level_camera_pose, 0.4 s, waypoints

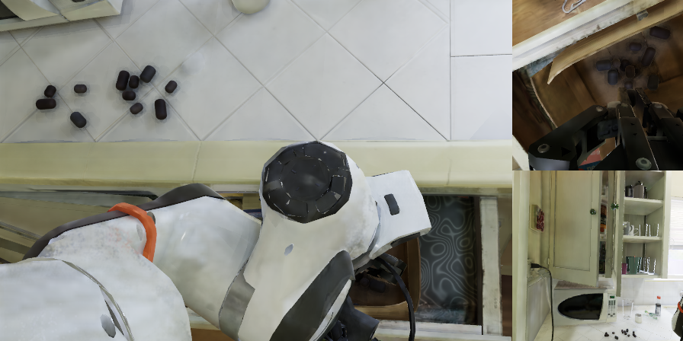R -80 784 137, 0 100 -1, -87 1 50, 12. Camera 711, -25 92 31, 97 26 0
R480696284500600499413501550012

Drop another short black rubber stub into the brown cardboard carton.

R480696284500600499414501550000
